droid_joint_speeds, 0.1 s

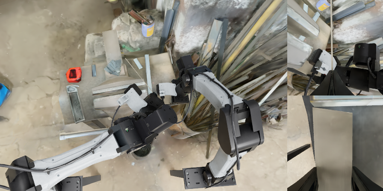R joints 12 110 74 -50 -17 -78, 339 -189 31, -1 29 -96, 100 0 -1, 43. L joints -67 103 89 -30 -39 -95, 285 -87 229, 80 -26 -54, 32 -58 75, 1. Camera 53 -16 885, 34 -5 -94, -7 -100 3

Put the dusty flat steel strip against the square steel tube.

[0.00, -0.01, 0.01, -0.02, 0.00, 0.00, 1.00, -0.01, 0.02, 0.04, -0.08, -0.02, -0.01, 1.00]
